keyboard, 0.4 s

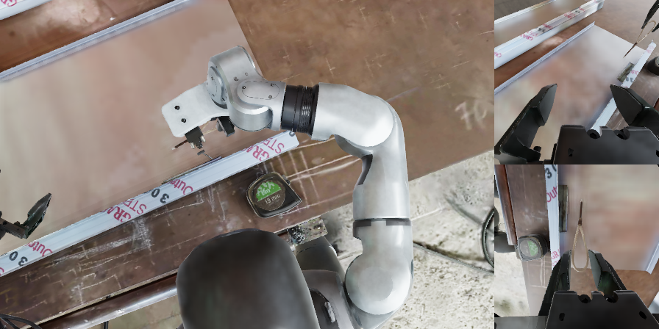R -44 825 201, -16 98 -11, -43 3 90, 25. L -334 794 87, 35 58 73, 91 -1 -42, 81. Camera 956, 0 99 15, 100 0 0

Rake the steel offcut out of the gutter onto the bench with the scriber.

R> a20 f2 s6 i1 q6 l2 x25
